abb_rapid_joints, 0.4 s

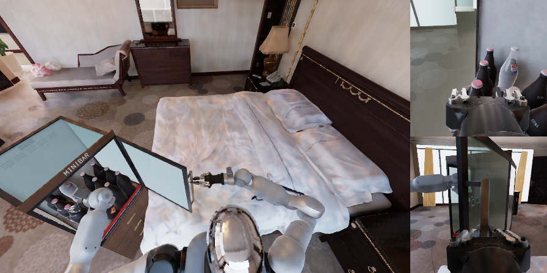R joints 6 46 -43 110 69 -11 -29, 388 151 419, -2 99 -14, 100 2 0, 17. L joints 120 -21 -95 -104 -112 11 -82, 276 816 347, 11 84 -53, 99 -12 2, 56. Camera -68 73 1261, 70 0 -72, 1 -100 1
T_ROB_R: MoveAbsJ [5.5,45.6,-43.3,110.2,68.8,-11.3,-29.3], vmax, fine, tool0;
T_ROB_R: g_MoveTo 17.2;
T_ROB_L: MoveAbsJ [119.9,-21.3,-95.1,-104.0,-112.0,10.5,-82.4], vmax, fine, tool0;
T_ROB_L: g_MoveTo 55.6;

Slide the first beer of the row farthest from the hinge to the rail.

T_ROB_R: MoveAbsJ [5.6,45.4,-43.2,110.1,68.8,-11.2,-29.3], vmax, fine, tool0;
T_ROB_R: g_MoveTo 0.0;
T_ROB_L: MoveAbsJ [123.7,-21.7,-97.0,-104.2,-113.4,9.1,-83.1], vmax, fine, tool0;
T_ROB_L: g_MoveTo 56.1;
